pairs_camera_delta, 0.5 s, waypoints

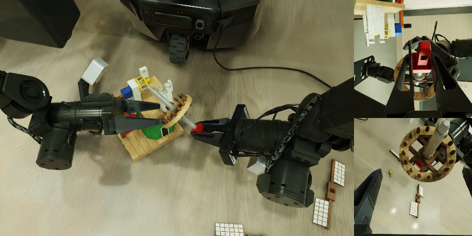R -47 -8 486, 100 -3 0, 1 32 -95, 94. L 44 24 492, -82 -6 57, -41 76 -51, 20. Camera 642, 0 -58 -82

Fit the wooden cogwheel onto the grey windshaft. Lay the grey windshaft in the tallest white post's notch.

R: position x=-9 y=-1 z=+0 rotation rx=+0.3 ry=-0.1 rz=-0.1 grip=+1 | L: position x=+0 y=+0 z=+0 rotation rx=+0.0 ry=+0.1 rz=-0.1 grip=-20
